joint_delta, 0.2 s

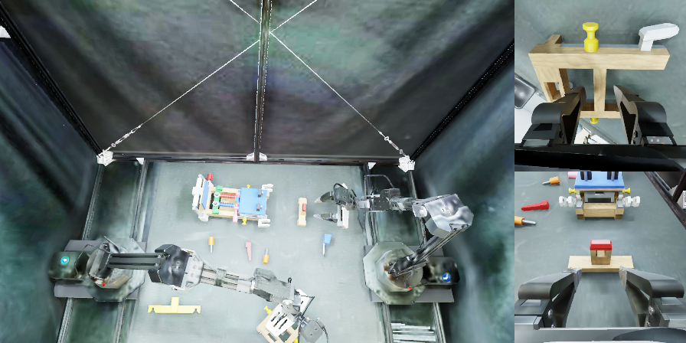R joints -72 6 61 100 54 -154, 213 -216 63, 8 86 -50, 100 -9 0, 44. L joints -10 49 -39 -18 73 36, -161 -93 51, -31 -7 -95, 70 -69 -18, 35. Camera -215 28 1236, 44 -2 -90, 1 -100 3

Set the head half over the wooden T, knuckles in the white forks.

L499502502503500498465
